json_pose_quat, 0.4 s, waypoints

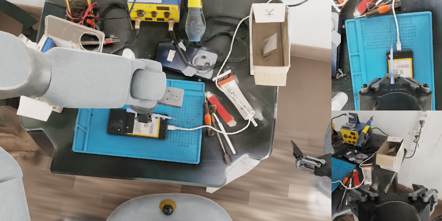R 295 -350 170, 77 20 -61, 26 -97 2, 102. L 385 46 44, 0 -1 -100, -98 21 0, 9. Camera 149 6 1152, 21 -1 -98, -3 -100 0
{"right": {"position": [0.295, -0.350, 0.170], "rotation": [0.050, -0.889, -0.121, -0.439], "gripper": 0.102}, "left": {"position": [0.385, 0.046, 0.044], "rotation": [0.002, 0.630, -0.777, 0.003], "gripper": 0.009}}

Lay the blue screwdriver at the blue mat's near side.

{"left": {"position": [0.337, 0.086, 0.047], "rotation": [0.004, 0.649, -0.761, 0.001], "gripper": 0.003}}
